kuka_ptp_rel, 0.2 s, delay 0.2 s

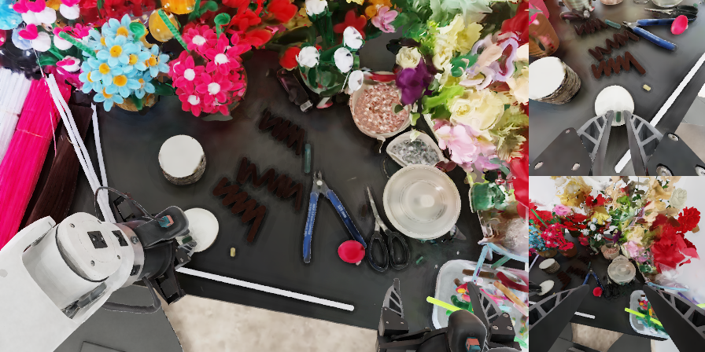R joints -138 -78 86 -108 7 4 1, 241 -187 170, 79 15 -60, 15 -99 -5, 82. L joints 100 -68 -62 -73 8 19 -22, 272 120 17, 33 -38 -87, -76 -65 -1, 15. Camera 108 -21 1059, 25 5 -97, 18 -98 0

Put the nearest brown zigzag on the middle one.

R: GRIP(81.1)
L: PTP_REL {A1 0.10, A2 0.13, A3 -0.05, A4 -0.23, A5 -0.05, A6 0.08, A7 -0.03}
L: GRIP(14.5)
